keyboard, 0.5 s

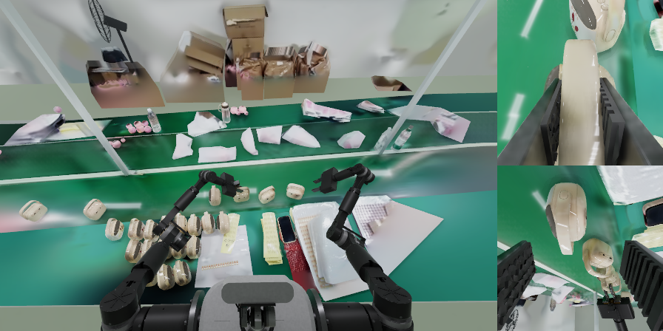R 382 1068 721, -54 82 19, -33 1 -94, 58. L -71 1141 750, 69 71 13, 19 0 -98, 20. Camera 1266, -1 77 64, 100 2 0

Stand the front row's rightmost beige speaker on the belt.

L> d1 f11 s1 z23
